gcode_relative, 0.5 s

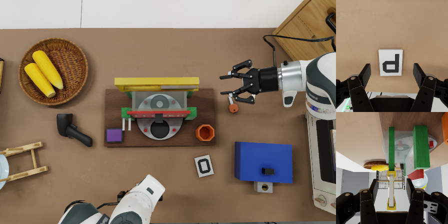R 662 -168 173, 0 89 -45, -100 0 0, 50. L 306 111 71, 0 2 -100, 4 -100 -2, 77. Camera 484 11 870, 13 1 -99, -1 -100 -1

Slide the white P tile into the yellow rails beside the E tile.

T1 G91 G1 X0.0 Y0.0 Z0.0 A0.0 B0.0 C0.0 S49.8
T2 G91 G1 X2.7 Y3.4 Z-39.6 A0.3 B0.1 C-0.5 S76.8
